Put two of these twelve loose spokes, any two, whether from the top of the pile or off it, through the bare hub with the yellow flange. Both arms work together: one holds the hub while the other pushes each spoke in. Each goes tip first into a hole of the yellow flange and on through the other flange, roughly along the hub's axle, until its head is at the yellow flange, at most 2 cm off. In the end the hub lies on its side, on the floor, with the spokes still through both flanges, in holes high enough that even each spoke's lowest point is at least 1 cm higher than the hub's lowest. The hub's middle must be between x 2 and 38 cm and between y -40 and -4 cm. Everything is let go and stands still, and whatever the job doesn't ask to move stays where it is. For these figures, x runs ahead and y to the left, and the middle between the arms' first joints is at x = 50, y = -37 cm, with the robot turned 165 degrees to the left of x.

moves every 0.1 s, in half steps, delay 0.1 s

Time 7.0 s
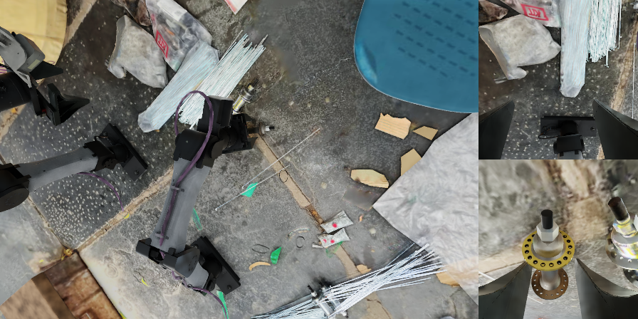C615 R436688227500600498480502598047 L362612257532589533571501430087

R513502494
R513500496
R513500496
R513500496
R512500497
R510500497
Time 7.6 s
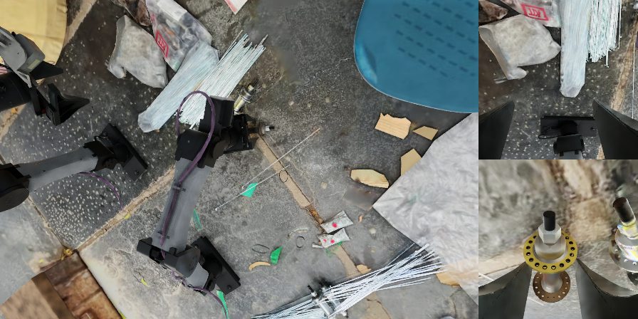C615 R437688226500600498480502598047 L362612257532589533571501430087

hold
hold
hold
hold
R500500500500502500460 L500500500503500497500
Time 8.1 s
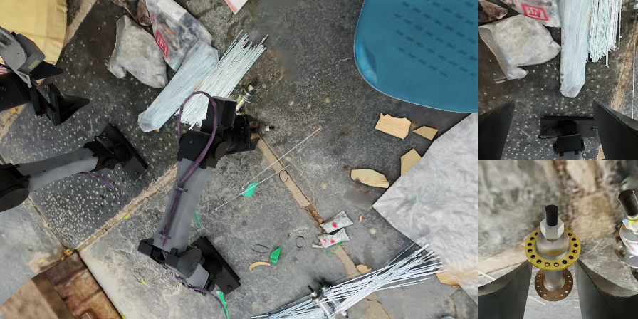C615 R438688226500600498481502598047 L362612257532589533571501430087

R500500500500502500460 L500500500505500496500
R500498500500502500473 L500498500505500496500
R500498500500500500484 L497490497505500496500
R500472500500502500484 L510508476509498493460
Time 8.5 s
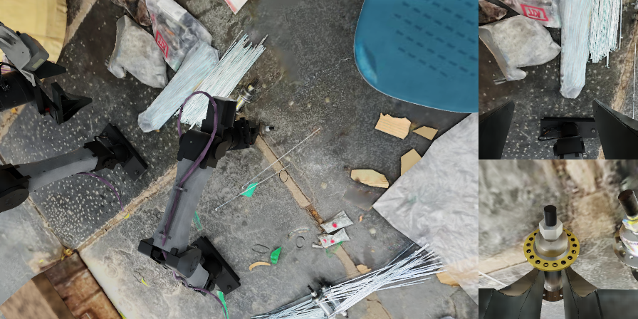C615 R438688226500600498481502598017 L362613257532589533571501430087

R502446499502502499484 L522528459510498491460
R504420505 L527542441510494491460
R507422517512502499490 L517528456507492494467
R514420519518504499490 L515530458508488492475
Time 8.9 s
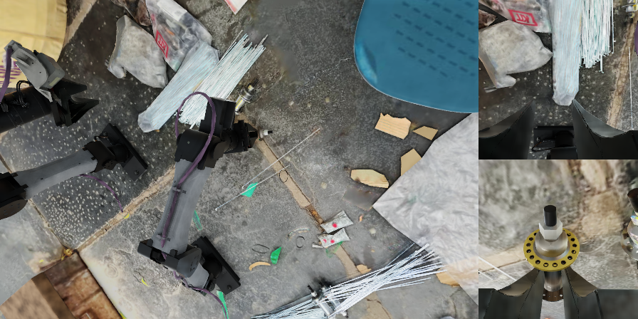C615 R438685224499600494482506598017 L366619251536586536570501428033

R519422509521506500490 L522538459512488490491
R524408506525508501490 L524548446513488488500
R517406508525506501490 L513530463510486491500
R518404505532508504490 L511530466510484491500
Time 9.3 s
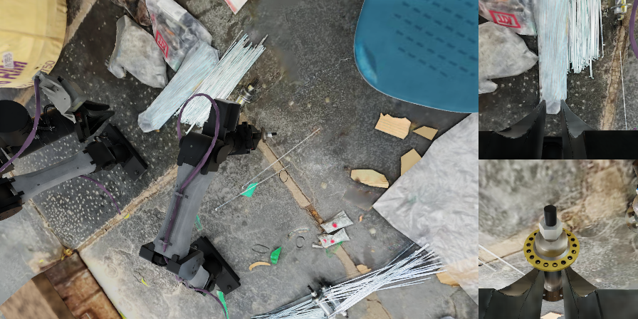C615 R442682223499600495485505599017 L371626242540582540570501429016

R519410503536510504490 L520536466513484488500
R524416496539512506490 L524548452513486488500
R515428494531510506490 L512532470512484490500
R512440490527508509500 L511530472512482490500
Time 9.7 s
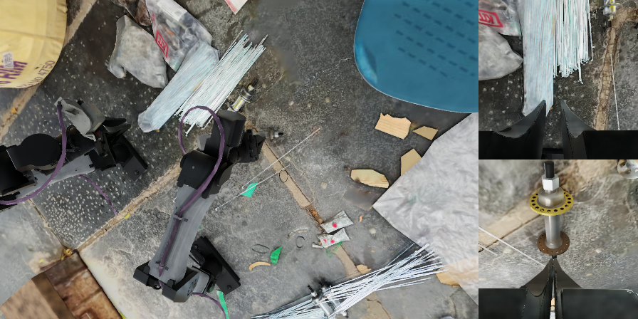C615 R447675223499600510491490599000 L376634234543578545571501430016

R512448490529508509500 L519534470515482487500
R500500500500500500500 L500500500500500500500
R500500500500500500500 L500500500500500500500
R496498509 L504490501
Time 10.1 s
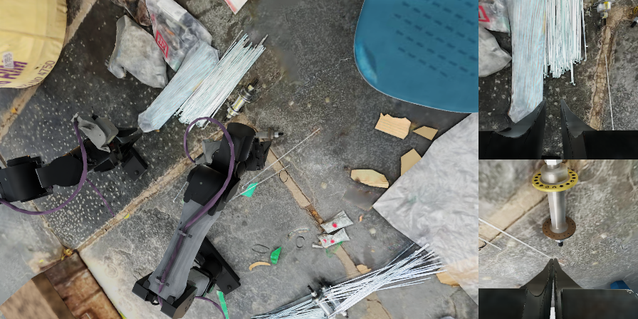C615 R451674221498599515496485599000 L377639230543576549573502432016

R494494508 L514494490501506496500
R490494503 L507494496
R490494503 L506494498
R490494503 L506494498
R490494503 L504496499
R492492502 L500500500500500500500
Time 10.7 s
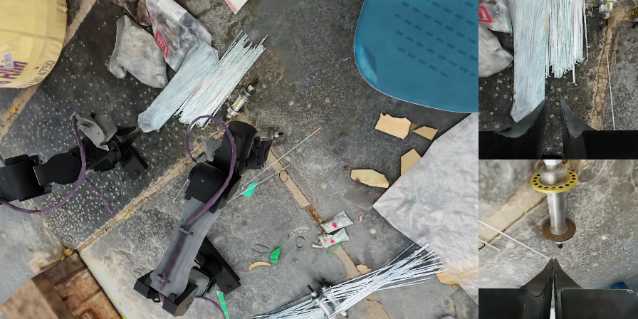C615 R451674221499599515496485599000 L377639230543576548573502431016

R493492504 L498502501
R495490504
R495490504
R497490503
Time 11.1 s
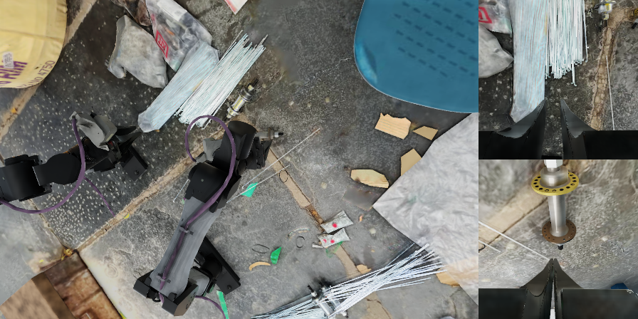C615 R451675221498599515495485599000 L378638230544576548573502431016

R499490502
R499490502
R501490502
R501490502
R501490502
R501490502
R501492502
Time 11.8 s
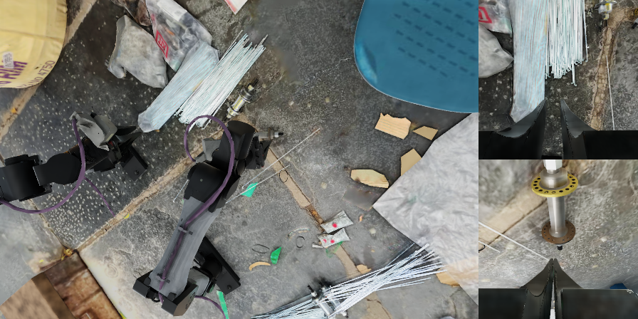C615 R450674222499599515495484599000 L378639230544576548573502431016

R501496502
hold
R502500499
R506504498498502501500
R510506497
R508504498
R508504498
R506504498
R506504500
R506504498
R506504500
R506504500
R505504503
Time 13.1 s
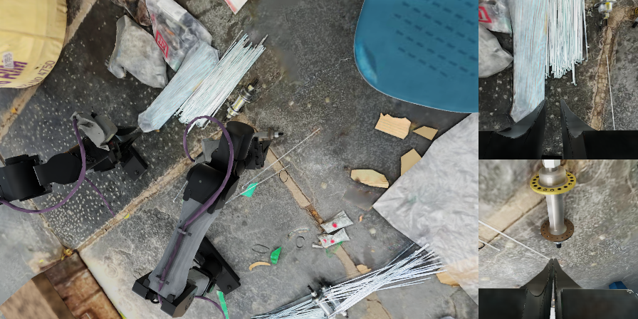C615 R450673222499599516495484599000 L378639230543576548572502431016

R504506501
R504508499
R503510497
R503510497
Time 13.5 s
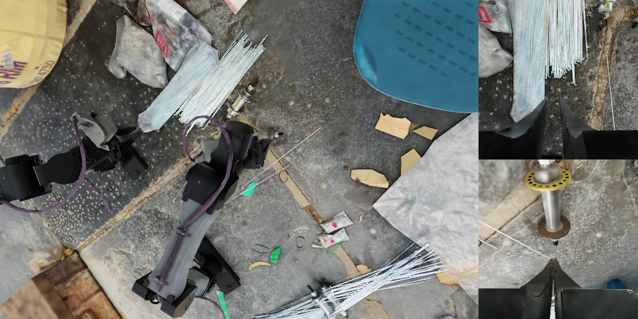C615 R451673222499598517495483598000 L378639230543576548572502431016

R503510497
R503510497
R501510498
R499510498
R499506498
R499504498
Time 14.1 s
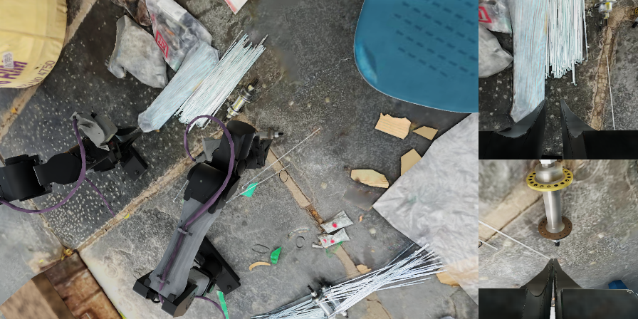C615 R451674222499599517495483599000 L377639230544576548572502431016

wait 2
R488502501494496500540
R478504504487494499540
R474502509487492497533
R475498515490492494507
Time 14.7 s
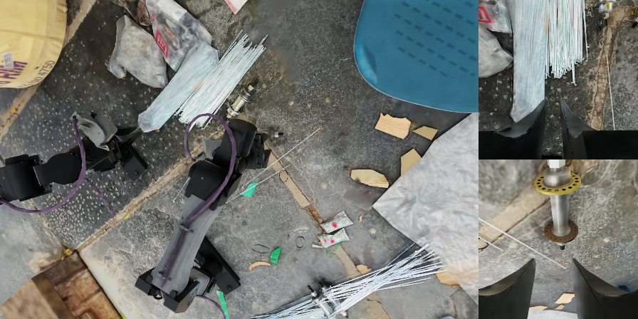C615 R450675221497599511495489599041 L377639230544576548572502431016

R473494516492492494500
R475494513492492494500
R476496511490492494500
R476498511488492495500
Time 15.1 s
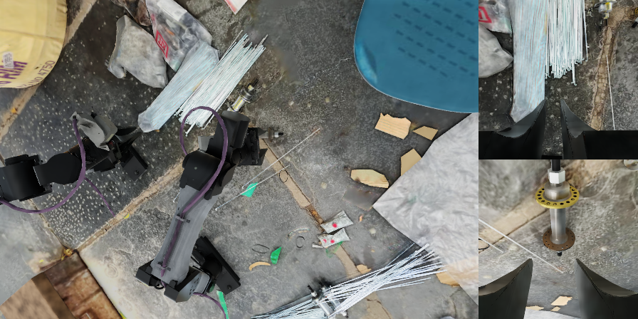C615 R447675222498600505492495600046 L377639230544576548572502431016

R477498513491494496500
R482498511496496495500
R488496510
R491496507
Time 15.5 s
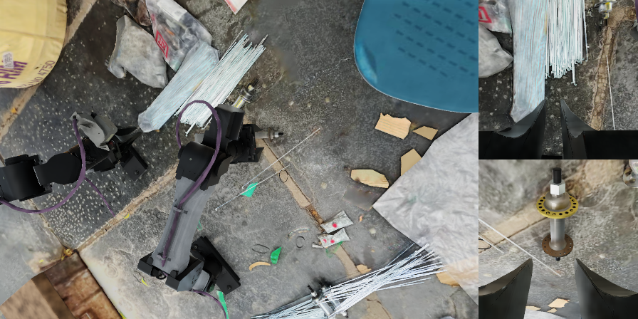C615 R445675223499600500489500599046 L377639230544576548572502431016

R491496507
R489496507
R489496507
R491496507
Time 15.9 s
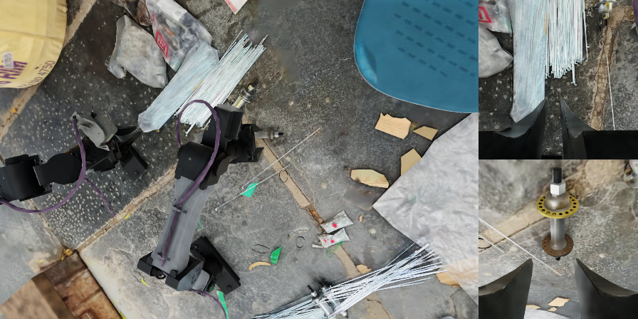C615 R445675223499600499489501599046 L377639230544576548572502431016

R495496504
R501496502
hold
hold
